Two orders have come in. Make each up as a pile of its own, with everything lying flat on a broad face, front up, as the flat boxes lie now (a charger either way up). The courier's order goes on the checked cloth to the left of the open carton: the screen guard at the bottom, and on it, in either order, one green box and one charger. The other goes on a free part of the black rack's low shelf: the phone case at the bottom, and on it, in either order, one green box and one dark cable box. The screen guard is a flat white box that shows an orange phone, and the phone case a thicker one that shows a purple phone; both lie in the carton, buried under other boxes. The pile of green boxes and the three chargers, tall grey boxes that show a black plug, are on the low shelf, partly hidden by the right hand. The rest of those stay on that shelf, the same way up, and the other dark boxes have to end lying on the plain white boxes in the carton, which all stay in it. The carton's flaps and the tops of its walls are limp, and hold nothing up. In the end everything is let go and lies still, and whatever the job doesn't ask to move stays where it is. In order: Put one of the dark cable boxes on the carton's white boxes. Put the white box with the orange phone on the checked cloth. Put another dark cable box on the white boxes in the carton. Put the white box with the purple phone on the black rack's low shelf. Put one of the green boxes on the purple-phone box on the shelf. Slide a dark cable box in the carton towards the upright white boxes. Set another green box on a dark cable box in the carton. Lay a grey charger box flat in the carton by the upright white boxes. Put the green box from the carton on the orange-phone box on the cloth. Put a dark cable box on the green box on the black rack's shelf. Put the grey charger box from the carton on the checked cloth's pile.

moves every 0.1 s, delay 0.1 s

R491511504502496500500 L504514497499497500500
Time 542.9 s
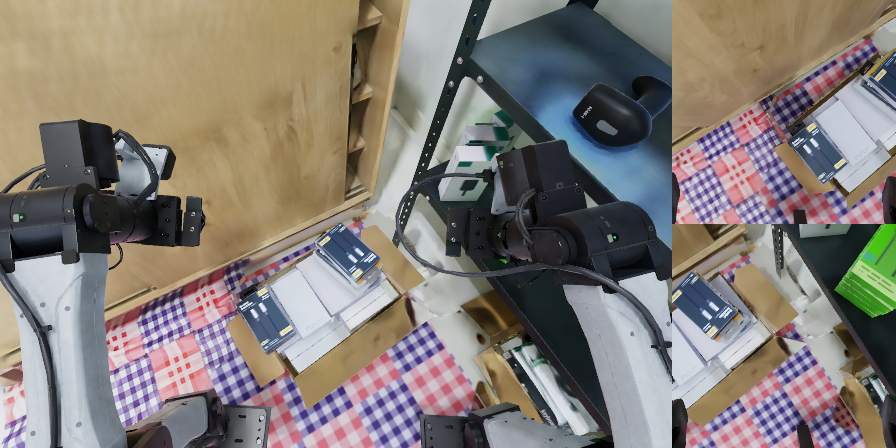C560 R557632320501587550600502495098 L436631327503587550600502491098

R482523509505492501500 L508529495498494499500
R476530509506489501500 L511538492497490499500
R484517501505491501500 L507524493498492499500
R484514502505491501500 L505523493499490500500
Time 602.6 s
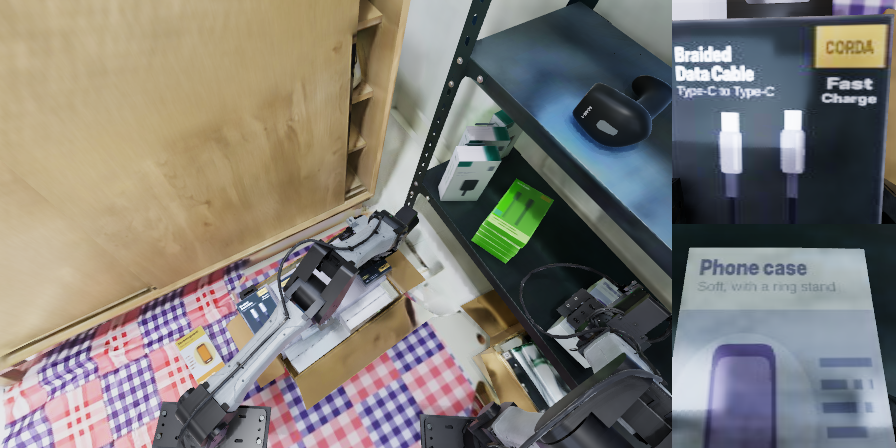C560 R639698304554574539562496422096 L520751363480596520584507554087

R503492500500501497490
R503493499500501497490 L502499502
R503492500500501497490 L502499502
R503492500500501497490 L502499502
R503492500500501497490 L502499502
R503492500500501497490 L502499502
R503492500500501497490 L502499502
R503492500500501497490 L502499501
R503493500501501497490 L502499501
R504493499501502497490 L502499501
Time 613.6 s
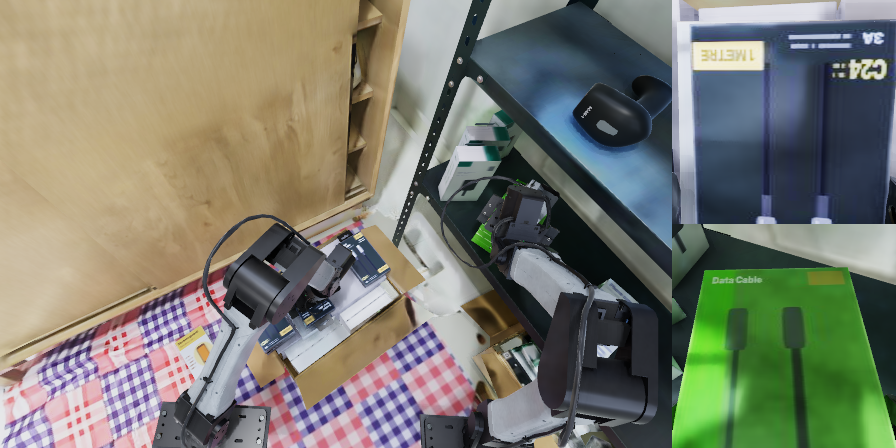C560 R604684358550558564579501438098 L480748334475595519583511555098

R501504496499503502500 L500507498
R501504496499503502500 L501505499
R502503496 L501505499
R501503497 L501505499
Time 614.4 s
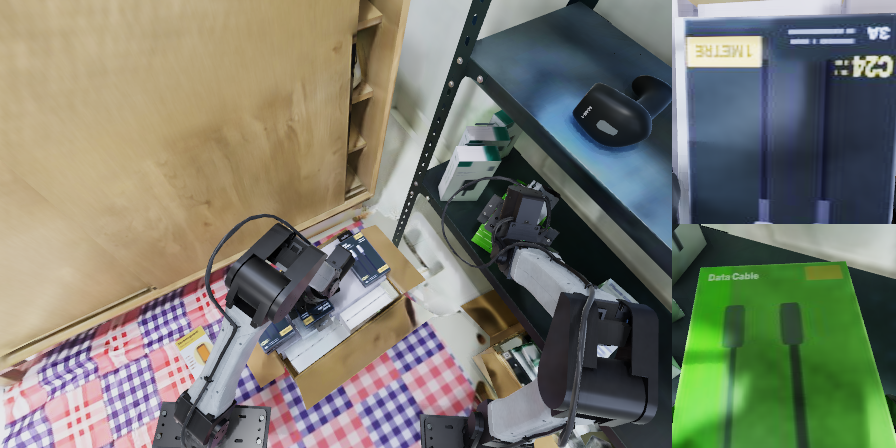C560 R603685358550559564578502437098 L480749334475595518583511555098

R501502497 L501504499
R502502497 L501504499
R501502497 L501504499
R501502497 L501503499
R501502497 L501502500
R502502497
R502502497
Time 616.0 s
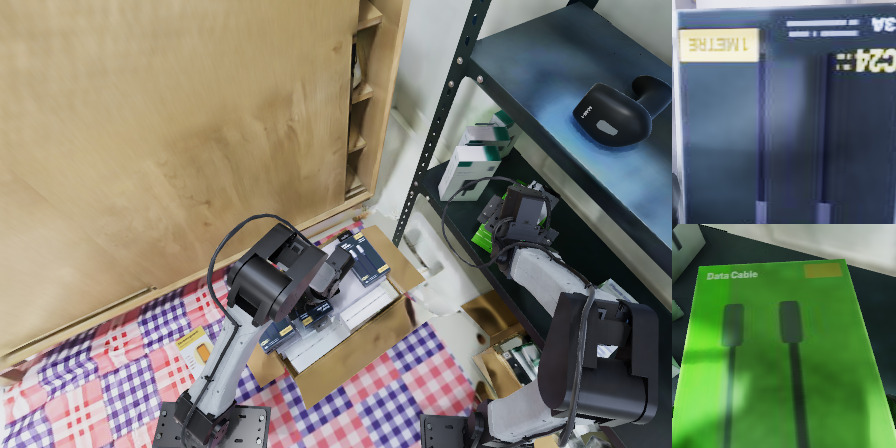C560 R603685358550559563578502437088 L480751333475595517583512554087

R501502498500501500479 L501499502501500500476
R501502498500501500479 L501499502501500500476
R501502498500501500479 L501499502501500500476
R500497498501501500490 L503493507503500499490
R499492499502501499490 L505486511504499497490
R497487497 L506480513504499498490
R496481495502500500490 L507474516504499498490
R498475488501501500490 L506470513503500498490
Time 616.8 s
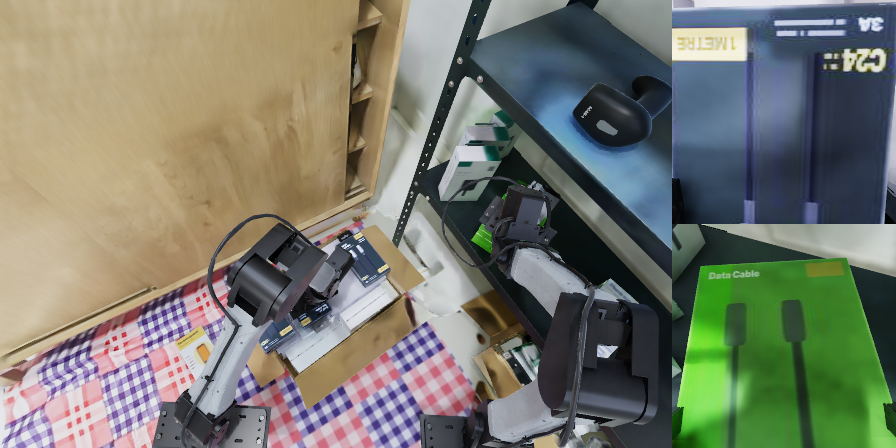C560 R603685357550560563578502437089 L480750333475595517583512554087

R500470484501502500490 L505468508502500499490
R508473477504503499490 L518474515503501498490
R516477472506504498490 L532481523505501496490
R520487465505505498490 L540486529506501495490
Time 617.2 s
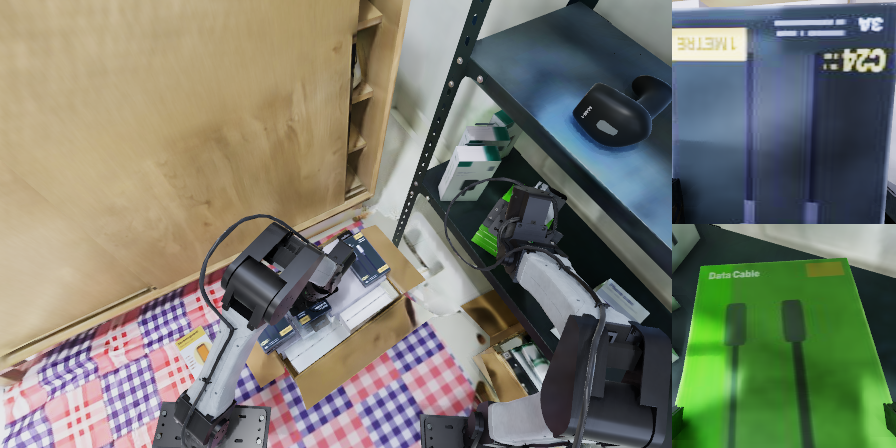C560 R604679352550561561577501436089 L481745334474595515583515554087

R521498460501505498490 L541492525504500496490
R519502459500503498490 L538500518502500497490
R518501461501502497490 L535502516502499497490
R518500461501502497490 L524508513502499498490
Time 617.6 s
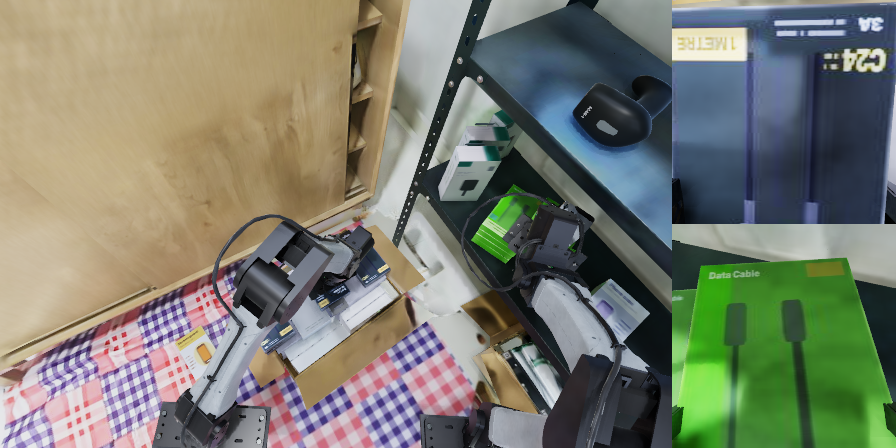C560 R612678340556559559571502430089 L493743344478596520584509553087

R517500461501502497490 L514515510
R516501463500501497490 L506520505
R515502463500501498490 L505518503
R514505462500501498490 L508511504
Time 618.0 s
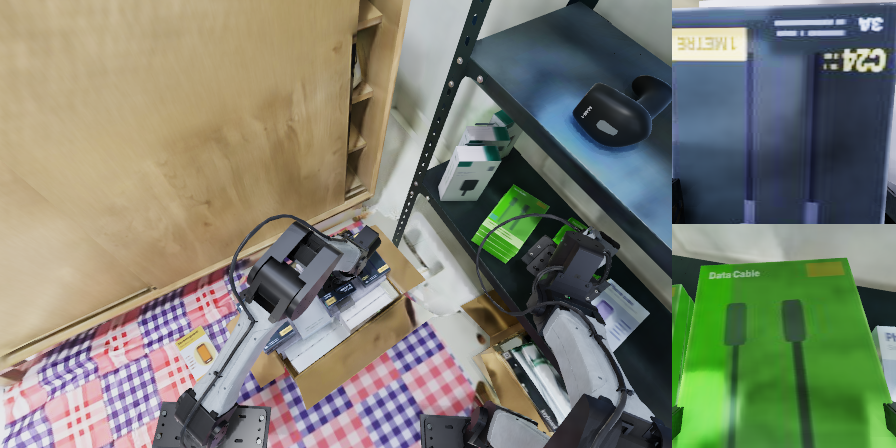C560 R619677327560557556567502426088 L496749346478596519585509553087

R511507463 L509506505
R508511463499500499490 L509502506502500498490
R505514462498500500490 L507500504
R503515464498500501490 L507498503
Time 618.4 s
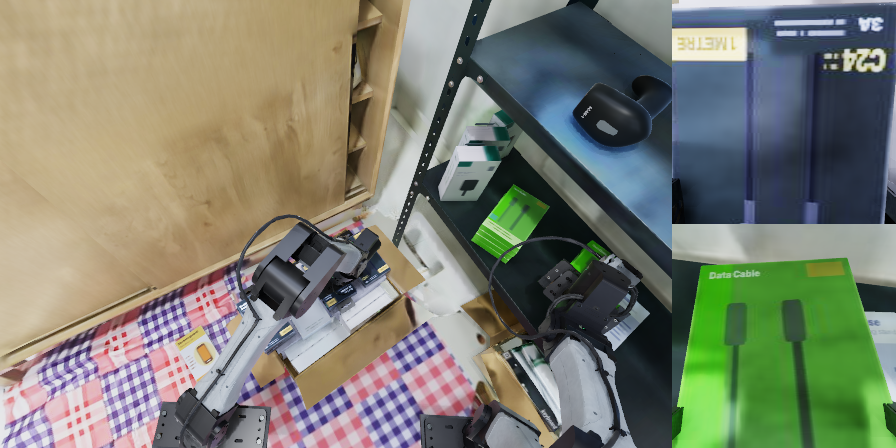C560 R625679315564556553563502422088 L497752347478596519585509553087

R503518464497500502490 L507497503
R502521463497499503490 L506497503
R500522467496499503490 L506497503
R504520484497497502490 L506498502
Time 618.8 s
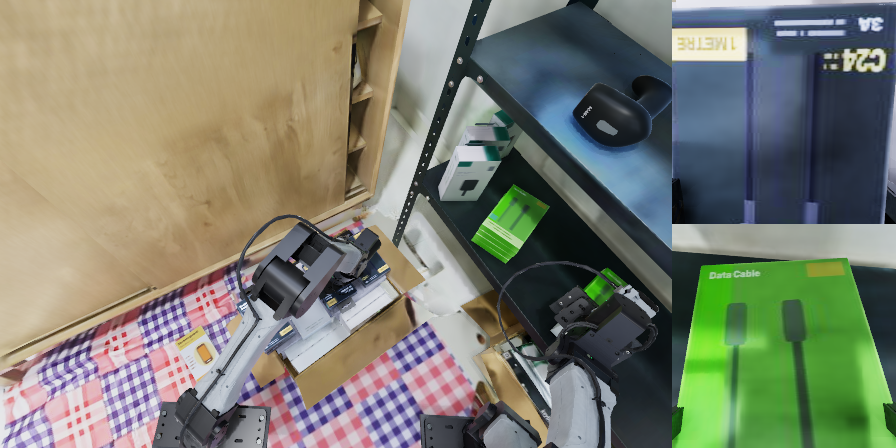C560 R628682302566558548558502419088 L497752347479596519585509553087

R507518500498495501490 L506498502
R509518506499495501490 L505497503
R506517505498496502490 L505497502
R505513504499496501490 L506498502
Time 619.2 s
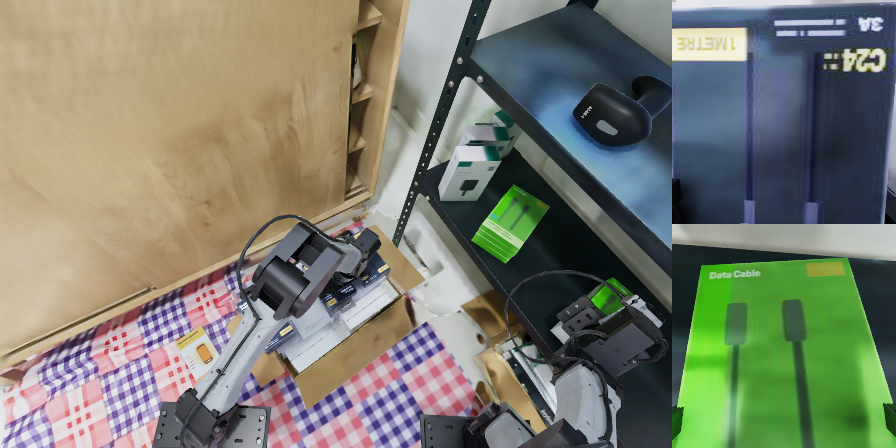C560 R633687300565559548558501419088 L497752347479596519585509553087

R505508504500497500490 L506498502
R505505504500497499490 L506497503
R504504504 L505497502
R505502505 L506498502
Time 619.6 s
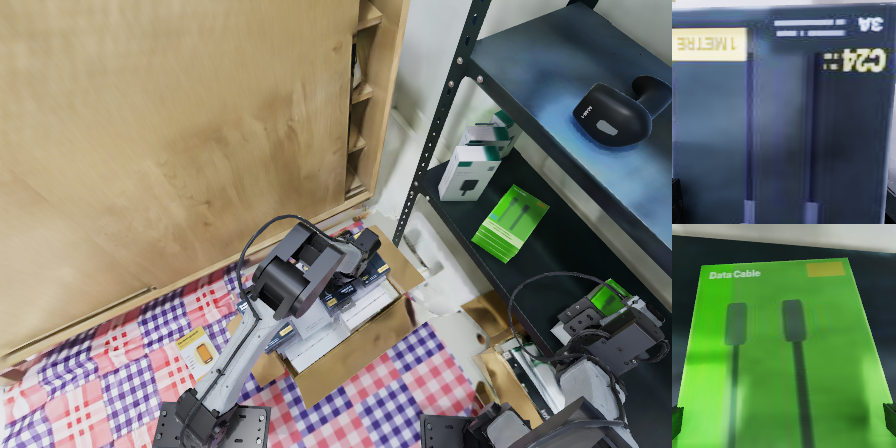C560 R635690301564560548559501419088 L497752347479596519585509553087

R506501505 L505498502
R506498505 L505498502
R504495505501498498490 L505497502
R502494504501498498490 L505497502
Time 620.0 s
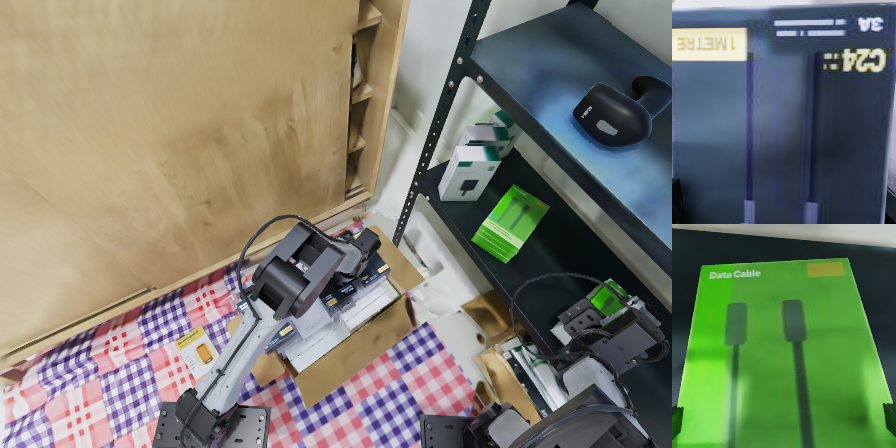C560 R636692301563561547559501419088 L497752347479596519585508553087

R502494504501498498490 L505498502
R502494504501498498490 L505498502
R502494504501498498490 L506498502
R502494503501498498490 L506497502
R502494503501498498490 L505498502
R501495503 L505497502
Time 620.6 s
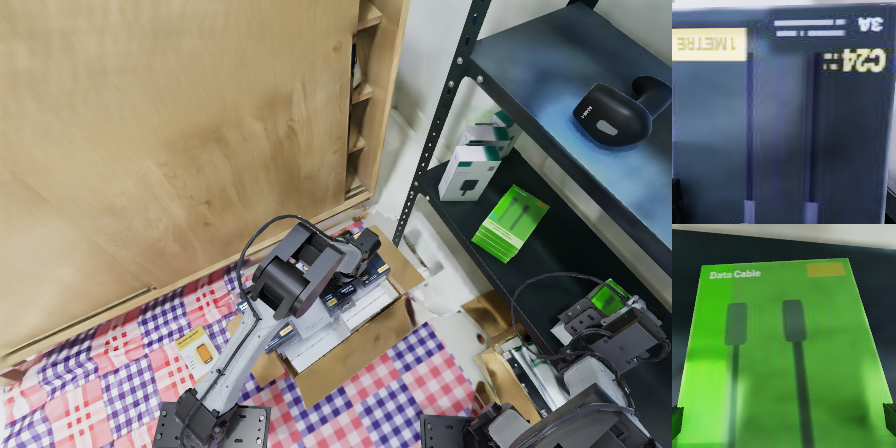C560 R637692301563561548560501420088 L497752347479596519585508553087

R501495503 L505498502
R501495503 L506498502
R501495503 L506497502
R501495503 L505497502
R501495503 L505497502
R501495503 L505497502
R501495502 L505498502
R501496502 L505498502
R501496502 L505498502
R501496502 L505497502
R501496502 L505498502
R501496502 L505498502
R501496502 L505498502
R501496502 L505498502
R500497501 L505498502
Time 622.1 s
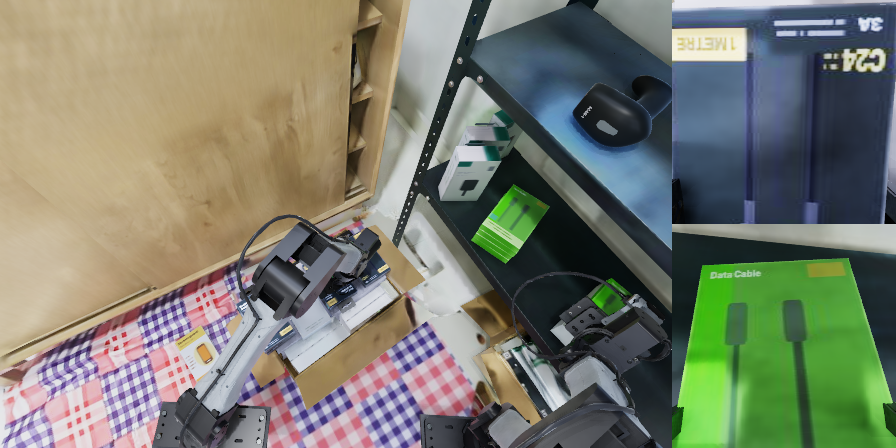C560 R637691302563561549560501420088 L497752347479596519585508553087

L504498501
L503499500
L503499500
L503499500
L502499500
L502499499
L502499499
L502499499
L502499499
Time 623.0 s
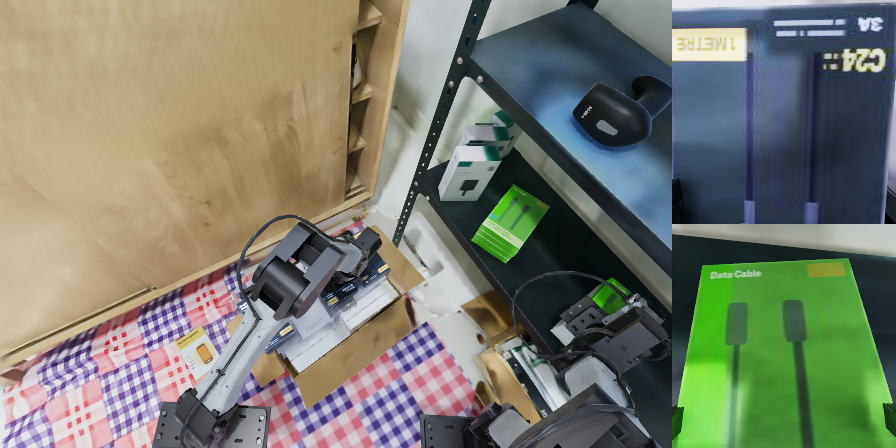C560 R637691302563560549561501421088 L498752348479596520585507553087

L502499499
L502499499
hold
hold
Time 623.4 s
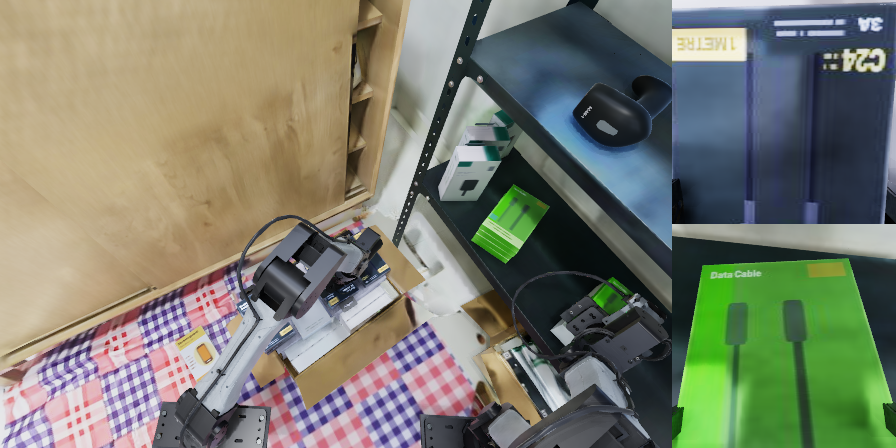C560 R637691302563560549561501421088 L498752347479596520585507553087

hold
hold
R497510498 L500504500
R495520496499500502490 L500508500
R495521496498500503514 L499508500500500500514
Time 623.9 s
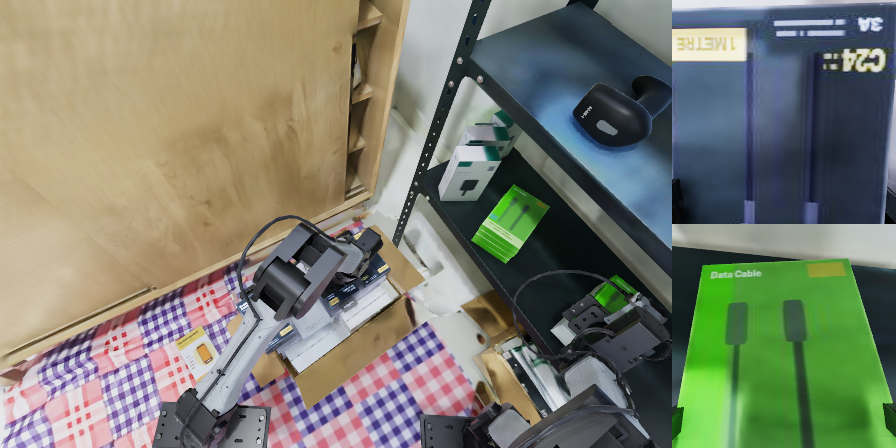C560 R638689303565556551561501421088 L499752348480596520585507553087

R494522495496500505511 L498506499500500501513
R494515495497500504508 L503494505502500499510
R493513494498500503500 L507483510504500497500
R492504493498500503500 L508477512504500497500
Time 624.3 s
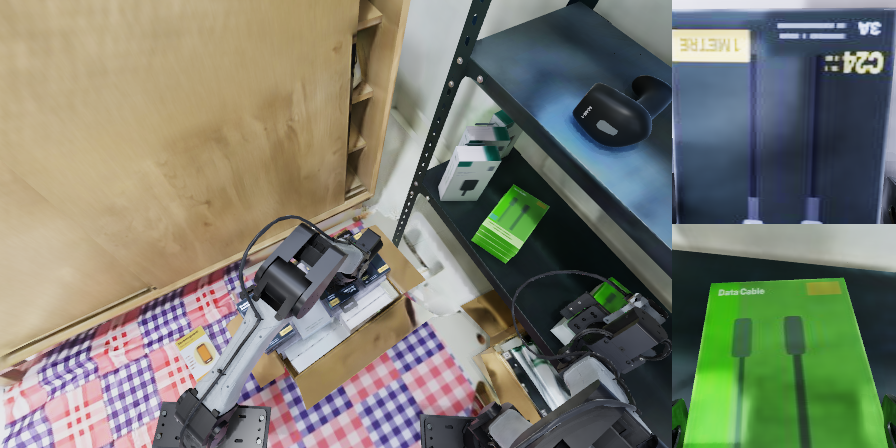C560 R638690303565556551561501421097 L499753348480596520585507553098

R490497492498500502500 L508470513504500497500
R485489489498500503500 L506460510503500498500
R483485489498499503500 L503452506503500498500
R483482506499497501500 L494452501503501498500
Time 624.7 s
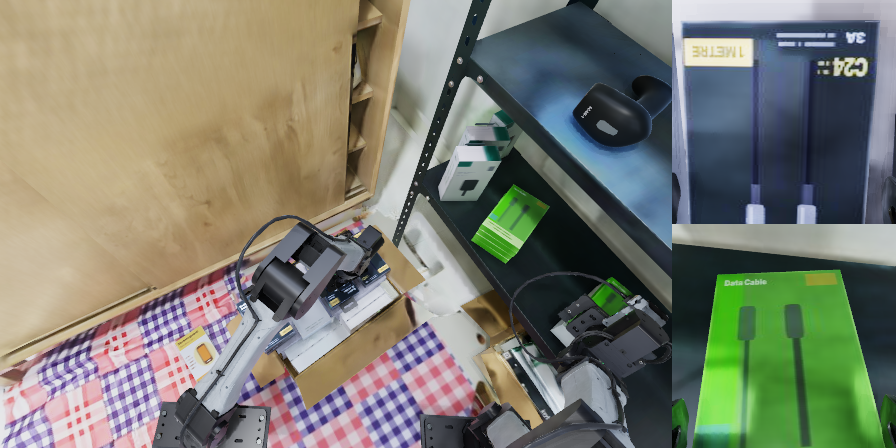C560 R635687300564559550561501421097 L499748348479596520585507553098

R485481524501495499500 L483455493503503498500
R483486533501495500500 L472462484501504500500
R483492531500497501500 L467469480500505500500
R484495530499499501500 L463471481500505500500
